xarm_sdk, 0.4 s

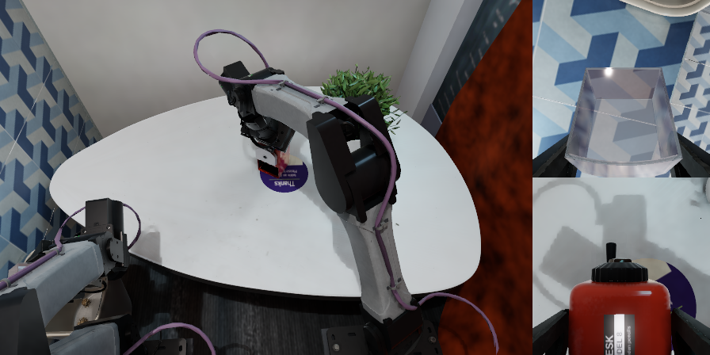R 455 -66 108, 40 -26 -88, -54 -84 0, 64. L 139 405 110, -1 94 -34, -96 -11 -27, 57. Camera -107 -19 718, 59 -3 -81, -6 -100 -1
right.set_servo_cartesian([455.3, -65.8, 107.6, 179.9, -28.9, -32.9])
right.set_gripper_position(604)
left.set_servo_cartesian([138.9, 404.6, 110.1, -141.8, 64.2, -48.1])
left.set_gripper_position(537)

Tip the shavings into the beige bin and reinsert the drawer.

right.set_servo_cartesian([452.3, -64.8, 105.7, 179.4, -28.3, -32.5])
right.set_gripper_position(552)
left.set_servo_cartesian([139.8, 404.0, 107.8, -142.1, 63.6, -48.7])
left.set_gripper_position(431)
